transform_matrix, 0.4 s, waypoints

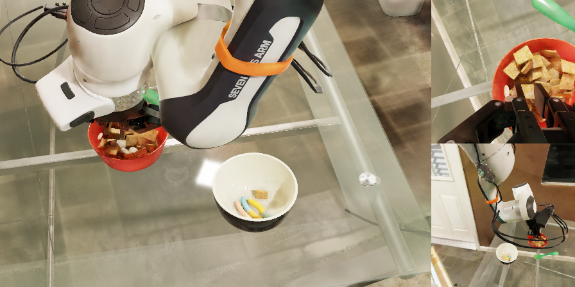R 612 -154 57, 25 -34 -91, -96 -18 -19, 19. Camera 279 406 721, 21 -64 -74, -95 -31 0
matrix: 0.099 -0.964 0.246 0.612 -0.924 -0.181 -0.338 -0.154 0.370 -0.194 -0.909 0.057; gripper: 0.019

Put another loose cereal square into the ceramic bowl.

matrix: 0.128 -0.983 0.135 0.564 -0.971 -0.151 -0.185 -0.143 0.202 -0.107 -0.974 0.113
